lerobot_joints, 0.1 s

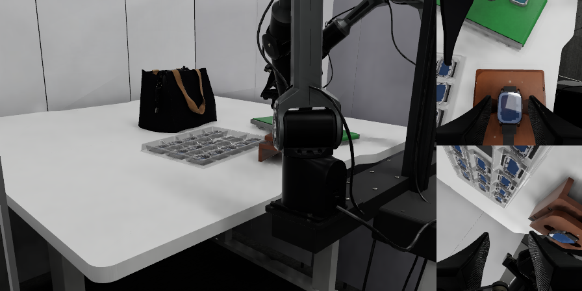R joints 18 111 -66 71 54 20, 338 -28 138, 3 82 -57, -78 -34 -53, 50. L joints -43 97 -52 -33 26 60, 234 4 102, 13 -49 -86, -97 -23 -1, 46. Camera -343 810 302, 70 -66 -27, -68 -73 0
{"right_j1.pos": 17.6, "right_j2.pos": 110.6, "right_j3.pos": -65.8, "right_j4.pos": 70.7, "right_j5.pos": 53.6, "right_j6.pos": 20.2, "right_grip.pos": 50, "left_j1.pos": -43.3, "left_j2.pos": 96.9, "left_j3.pos": -52.1, "left_j4.pos": -33.1, "left_j5.pos": 25.9, "left_j6.pos": 60.4, "left_grip.pos": 46}

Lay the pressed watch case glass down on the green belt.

{"right_j1.pos": 17.6, "right_j2.pos": 110.5, "right_j3.pos": -65.7, "right_j4.pos": 70.8, "right_j5.pos": 53.5, "right_j6.pos": 20.0, "right_grip.pos": 50, "left_j1.pos": -43.3, "left_j2.pos": 99.1, "left_j3.pos": -50.9, "left_j4.pos": -36.9, "left_j5.pos": 23.1, "left_j6.pos": 64.7, "left_grip.pos": 46}
